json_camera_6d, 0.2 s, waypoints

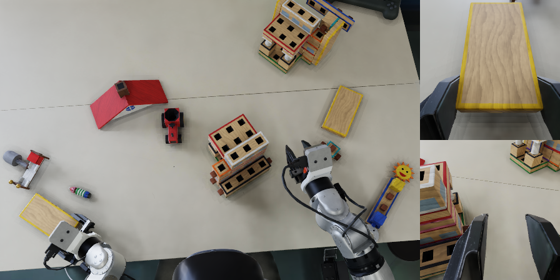R 190 16 870, -27 -72 64, 96 -27 11, 34. L -333 204 907, -74 -26 62, 52 -80 28, 63. Camera 950, 0 -31 -95
{"right": {"position": [0.190, 0.016, 0.870], "rotation": [-0.093, -0.637, -0.765, 0.957, -0.268, 0.107], "gripper": 0.034}, "left": {"position": [-0.333, 0.204, 0.907], "rotation": [-0.429, -0.535, -0.728, 0.524, -0.804, 0.283], "gripper": 0.063}}

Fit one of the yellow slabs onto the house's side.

{"right": {"position": [0.186, 0.020, 0.859], "rotation": [-0.242, -0.534, -0.810, 0.929, -0.368, -0.036], "gripper": 0.035}, "left": {"position": [-0.319, 0.177, 0.886], "rotation": [-0.408, -0.518, -0.752, 0.609, -0.768, 0.199], "gripper": 0.049}}
